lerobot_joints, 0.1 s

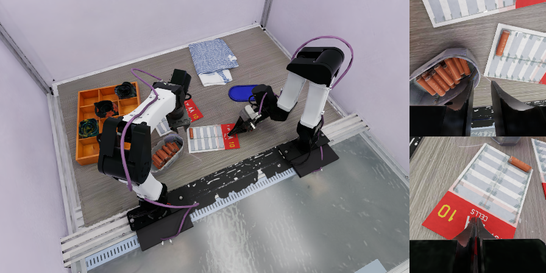R joints 27 100 10 55 -62 -48, 165 -65 21, -7 96 -27, 96 14 25, 0. L joints -41 84 60 -48 -9 -33, 226 126 102, 31 -8 -95, -10 -99 5, 22. Camera -265 248 873, 47 -21 -86, -42 -91 0
{"right_j1.pos": 26.7, "right_j2.pos": 100.2, "right_j3.pos": 10.1, "right_j4.pos": 55.2, "right_j5.pos": -62.1, "right_j6.pos": -48.0, "right_grip.pos": 0, "left_j1.pos": -41.2, "left_j2.pos": 84.4, "left_j3.pos": 60.2, "left_j4.pos": -48.0, "left_j5.pos": -9.1, "left_j6.pos": -33.3, "left_grip.pos": 25}

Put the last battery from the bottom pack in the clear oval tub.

{"right_j1.pos": 26.7, "right_j2.pos": 101.8, "right_j3.pos": 9.1, "right_j4.pos": 50.4, "right_j5.pos": -59.1, "right_j6.pos": -47.0, "right_grip.pos": 0, "left_j1.pos": -44.8, "left_j2.pos": 93.4, "left_j3.pos": 68.6, "left_j4.pos": -45.6, "left_j5.pos": -7.6, "left_j6.pos": -26.8, "left_grip.pos": 24}
